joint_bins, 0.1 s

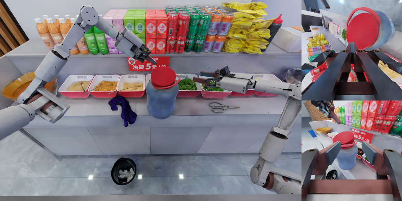R joints 129 -76 -76 -111 61 93 -24, 601 -223 1145, 67 68 -30, 71 -70 0, 54. L joints -154 -88 133 -86 -61 81 100, 695 -18 1169, 24 -70 -67, -22 64 -74, 0. Torso joints 528. Base. Head 0 46. Camera 115 -1 1484, 70 0 -71, -1 -100 0

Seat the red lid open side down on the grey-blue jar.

128 128 128 128 128 128 128 175 127 123 128 137 130 127 131 0 128 128 128 128 128 128
